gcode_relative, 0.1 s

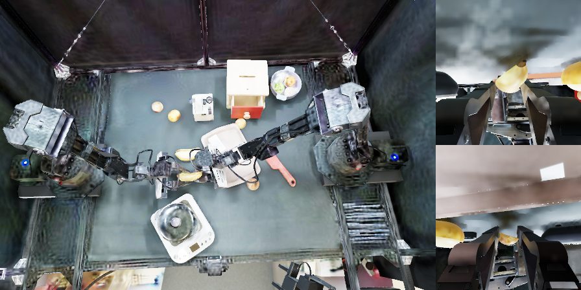R -39 45 25, -16 77 -62, -98 -18 4, 22. L -44 82 29, 1 -88 -47, 100 -1 3, 26. Camera -284 -14 951, 36 -1 -93, -5 -100 0

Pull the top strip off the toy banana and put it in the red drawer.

T1 G91 G1 X0.2 Y-0.9 Z-0.2 A0.0 B-0.2 C0.3 S13.6
T2 G91 G1 X0.9 Y-0.3 Z0.1 A0.0 B0.0 C0.0 S39.5
